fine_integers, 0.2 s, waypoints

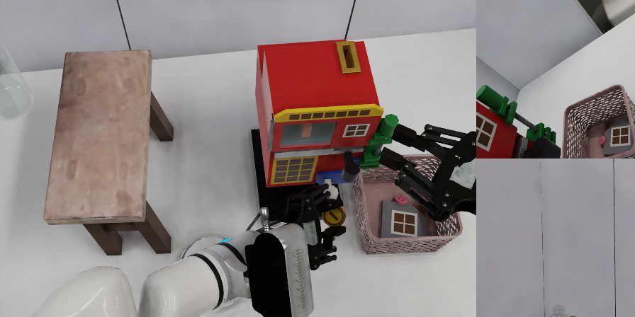R 343 -102 372, 64 77 -7, 77 -64 0, 24. L 353 -65 180, 42 -77 -48, -79 -4 -61, 29. Camera 109 81 834, 46 -6 -88, -12 -99 0
34276,-10166,37164,-17631,-8284,-16510,2432,35315,-6540,18048,15510,-20580,15113,2900

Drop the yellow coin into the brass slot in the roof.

34304,-10241,37125,-17623,-8427,-16395,2414,36426,-5666,26048,10945,-22139,19578,1510
